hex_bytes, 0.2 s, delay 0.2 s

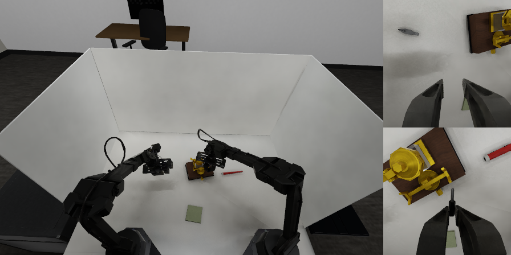R 119 820 480, -1 100 1, 95 1 -31, 9. L -113 799 445, 34 92 18, 94 -35 1, 27. Camera 943, 2 72 70, 100 -3 0

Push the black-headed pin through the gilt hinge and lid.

7F873D82880880A63EFFF8008008008008008009E1
